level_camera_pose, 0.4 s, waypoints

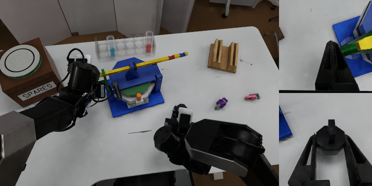R 149 695 280, 18 32 93, 98 -2 -18, 36. L -153 587 332, 1 70 71, 100 0 -1, 0. Camera 721, 0 89 45, 100 0 0
R537674320518532593598498482036 L462647333501570571600500499000

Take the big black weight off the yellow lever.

R538674320519532593598497481052 L462647333502571571600500498000
